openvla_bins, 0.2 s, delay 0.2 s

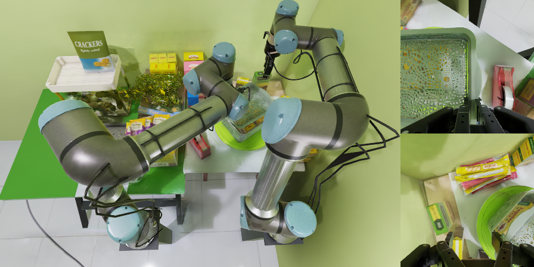R 316 -301 1030, 0 48 88, -22 86 -47, 69. L 93 -114 947, 5 47 88, -82 52 -24, 13. Camera 1013, -1 -48 -88

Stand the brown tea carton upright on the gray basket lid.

128 128 128 128 128 128 203 128 128 128 128 128 128 0
